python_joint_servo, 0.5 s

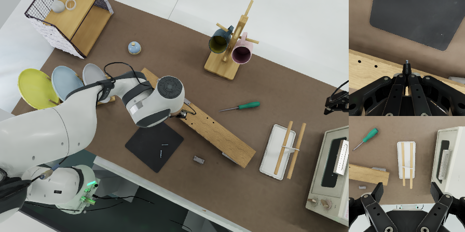R joints -1 6 6 -79 -2 82 6, 565 -369 381, -5 -5 -100, 0 -100 5, 88. L joints 11 0 -50 -131 2 133 139, 437 121 96, 4 1 -100, -9 100 1, 3. Camera 228 16 979, 23 10 -97, 41 -91 0
right.servo_j([-0.025, 0.110, 0.102, -1.375, -0.042, 1.427, 0.103])
right.gripper.move(0.088)
left.servo_j([0.194, -0.001, -0.868, -2.281, 0.036, 2.314, 2.421])
left.gripper.move(0.003)

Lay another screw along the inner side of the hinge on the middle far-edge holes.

left.servo_j([0.187, 0.236, -0.858, -2.063, 0.220, 2.218, 2.623])
left.gripper.move(0.000)
